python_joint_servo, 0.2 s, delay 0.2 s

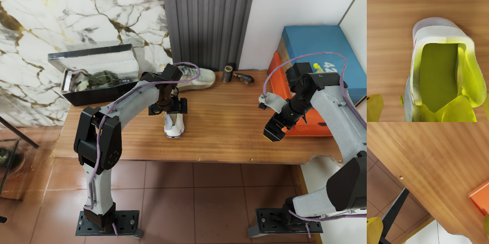R joints 3 87 80 -77 -7 -47, 280 -275 176, 9 13 -99, 76 -65 -1, 93. L joints -29 117 96 -54 -3 -29, 401 97 94, 26 -8 -96, -1 -100 8, 93. Camera -96 27 844, 51 2 -86, -1 -100 -3
right.servo_j([0.048, 1.521, 1.395, -1.344, -0.130, -0.812])
right.gripper.move(0.093)
left.servo_j([-0.506, 2.042, 1.678, -0.935, -0.057, -0.498])
left.gripper.move(0.093)

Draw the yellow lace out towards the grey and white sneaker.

right.gripper.move(0.094)
left.servo_j([-0.496, 1.946, 1.817, -1.179, -0.060, -0.482])
left.gripper.move(0.094)
